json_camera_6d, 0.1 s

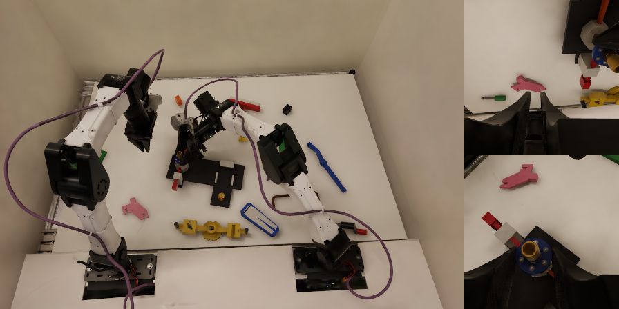R -172 9 984, -80 60 -1, -53 -70 48, 40. L -270 -24 932, 3 45 89, 99 11 -9, 12. Camera 945, -1 -51 -86
{"right": {"position": [-0.172, 0.009, 0.984], "rotation": [-0.283, -0.390, -0.876, -0.526, -0.701, 0.482], "gripper": 0.040}, "left": {"position": [-0.270, -0.024, 0.932], "rotation": [0.139, -0.887, 0.441, 0.990, 0.111, -0.088], "gripper": 0.012}}

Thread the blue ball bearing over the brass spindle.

{"right": {"position": [-0.176, -0.005, 0.957], "rotation": [-0.210, -0.378, -0.902, -0.548, -0.718, 0.429], "gripper": 0.026}, "left": {"position": [-0.270, -0.024, 0.932], "rotation": [0.138, -0.887, 0.442, 0.990, 0.111, -0.087], "gripper": 0.012}}
